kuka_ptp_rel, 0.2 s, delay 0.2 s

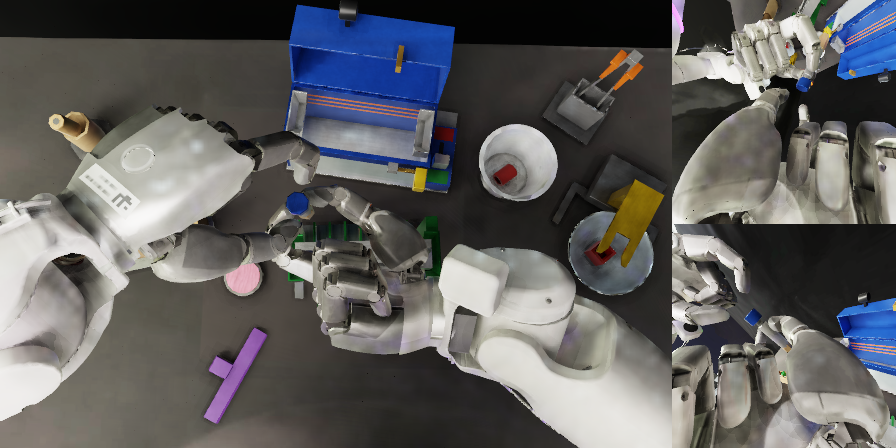R joints 39 -42 37 113 92 -28 -15, 409 51 330, 68 61 40, 64 -76 6, 11, tips -48 -78 195, -46 -94 195, -29 -70 100, -9 -76 95, 9 -85 85. L joints 103 -69 -2 126 -66 10 -19, 399 50 384, 6 -58 -81, 96 -18 20, 27, tips -46 78 194, -43 113 193, -23 78 97, -4 79 91, 17 85 83. Camera 302 11 866, 16 1 -99, 4 -100 -1

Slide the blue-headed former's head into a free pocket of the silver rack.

R: PTP_REL {A1 -2.53, A2 -0.79, A3 -1.72, A4 0.03, A5 -0.11, A6 2.61, A7 -0.93}
R: GRIP(0.0)
L: PTP_REL {A1 -0.02, A2 0.00, A3 -0.02, A4 0.05, A5 -0.05, A6 -0.07, A7 -0.08}
L: GRIP(30.2)
